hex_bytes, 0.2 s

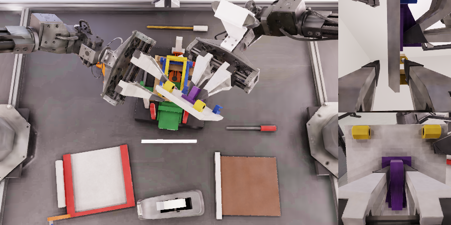R 64 557 213, -62 5 -78, -75 24 62, 12. L -5 551 215, 84 -1 -54, 48 -45 75, 26. Camera 798, 1 96 30, 100 -1 0

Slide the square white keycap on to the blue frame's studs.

800800800800800800FFF8067FF80080080080093E
